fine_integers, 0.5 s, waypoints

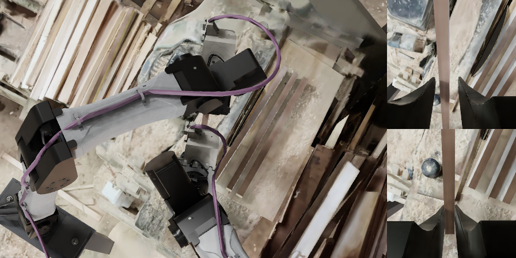R 236 63 431, 59 23 -77, 37 -93 1, 11. L 384 120 481, 46 19 -87, 38 -92 0, 29. Camera 73 -29 1392, 25 15 -96, 52 -86 0
23605,6286,43120,-27983,-5390,-10050,1146,38446,11982,48067,-28843,-5770,-7691,2944

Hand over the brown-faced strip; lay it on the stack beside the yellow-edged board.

23606,6286,43132,-27988,-5393,-10039,0,38116,12104,47250,-28826,-5648,-7483,3018
